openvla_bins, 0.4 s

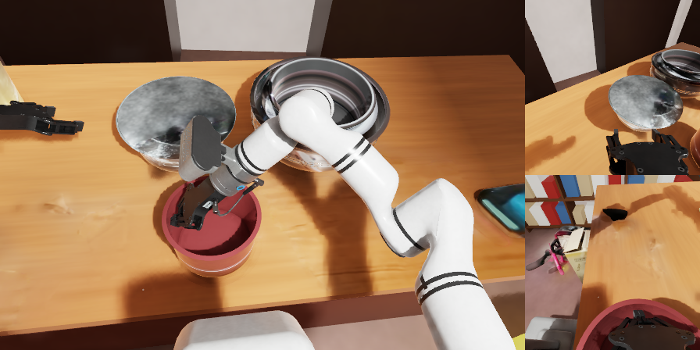R -156 83 663, -66 53 53, -11 -77 62, 3. L -348 -98 631, 33 -12 94, 87 42 -25, 62. Camera 686, 6 -61 -79

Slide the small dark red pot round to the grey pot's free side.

92 123 126 129 127 128 14 155 146 126 96 112 89 15
